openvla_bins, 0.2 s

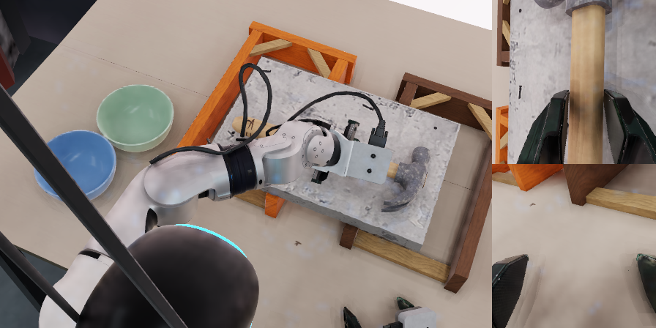R 189 212 902, -29 -60 75, 95 -9 30, 82. L 167 -7 932, 57 14 81, -30 95 5, 25. Camera 893, 0 -54 -84

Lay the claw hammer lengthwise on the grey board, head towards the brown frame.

128 128 128 128 128 128 255 128 131 132 128 128 128 0
